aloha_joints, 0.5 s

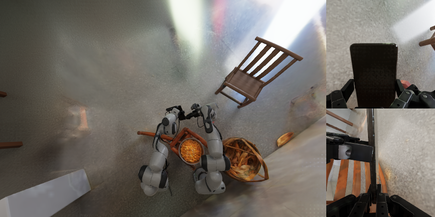R joints 6 34 -10 -84 57 87 -58, 626 -43 279, -26 80 -53, 51 -35 -78, 10. L joints -1 14 -18 -110 -24 151 -13, 683 6 300, 39 -39 -83, 15 -87 47, 79. Camera 445 82 1601, 21 8 -97, 2 -100 -8
[-0.013, 0.238, -0.306, -1.928, -0.414, 2.635, -0.234, 0.89, 0.097, 0.595, -0.169, -1.461, 1.002, 1.516, -1.008, 0.11]

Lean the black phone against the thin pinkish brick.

[-0.012, 0.236, -0.307, -1.930, -0.431, 2.628, -0.225, 1.00, 0.096, 0.596, -0.168, -1.458, 0.998, 1.513, -1.002, 0.00]
